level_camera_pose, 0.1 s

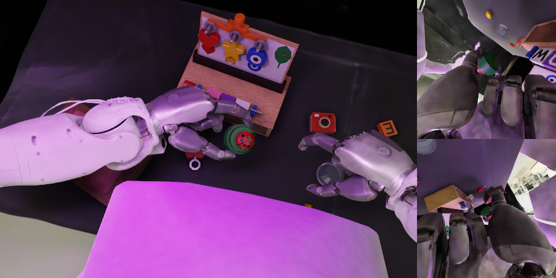R 193 662 137, -54 84 4, 14 13 -98, 64, tips -57 -58 201, -54 -135 201, -26 -77 97, -6 -78 92, 12 -86 82. L 51 642 186, 78 53 -34, 47 -14 87, 52, tips -52 67 197, -52 133 198, -27 81 94, -5 83 90, 13 89 80. Camera 794, 0 96 28, 100 0 0
R548666284446584504514513402064t500500500i500500500m500500500r500500500l500500500 L513661296578553466547486587052t500500500i500500500m500500500r500500500l500500500

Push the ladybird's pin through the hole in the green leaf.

R544657284432572511492507401066 L513661296578553466547486587007
